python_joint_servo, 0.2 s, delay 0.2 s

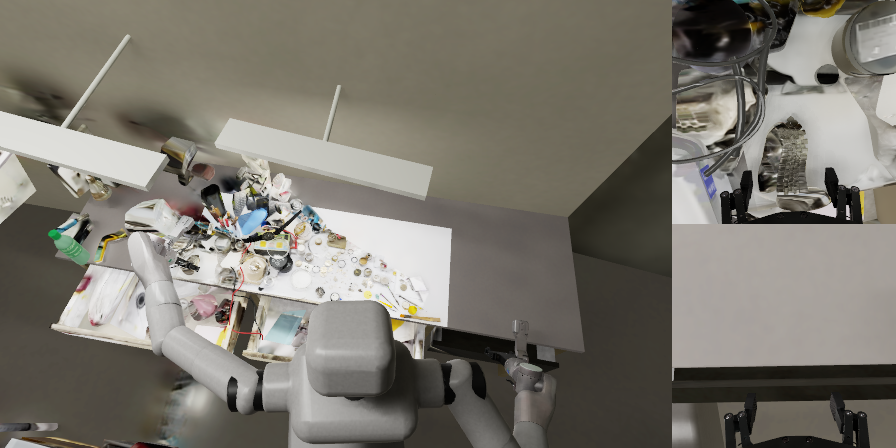R joints -58 29 34 -100 38 32 15, 157 -541 -54, 49 -11 -87, -22 -98 0, 70. L joints -57 54 51 -35 -6 40 -67, 482 571 37, 21 -8 -97, -36 -93 0, 70. Camera -112 37 1357, 50 -1 -87, -3 -100 0
right.servo_j([-1.007, 0.514, 0.597, -1.741, 0.661, 0.551, 0.267])
right.gripper.move(0.070)
left.servo_j([-0.995, 0.937, 0.891, -0.607, -0.097, 0.702, -1.164])
left.gripper.move(0.070)

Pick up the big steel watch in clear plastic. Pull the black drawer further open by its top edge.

right.servo_j([-0.816, 0.562, 0.454, -1.543, 0.625, 0.493, 0.252])
left.servo_j([-1.005, 0.883, 0.896, -0.512, -0.093, 0.659, -1.142])
left.gripper.move(0.030)
